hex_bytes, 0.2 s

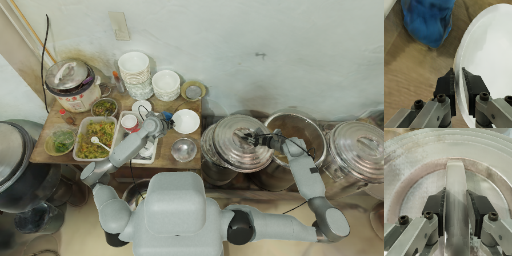R 322 1117 593, -58 63 51, 67 1 74, 24. L -78 1157 677, 30 83 47, 76 -51 41, 9. Camera 1246, 2 87 50, 100 -3 0

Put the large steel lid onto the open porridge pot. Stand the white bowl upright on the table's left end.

7FE8047FE800800800FFF80C8067F7800800800FFF
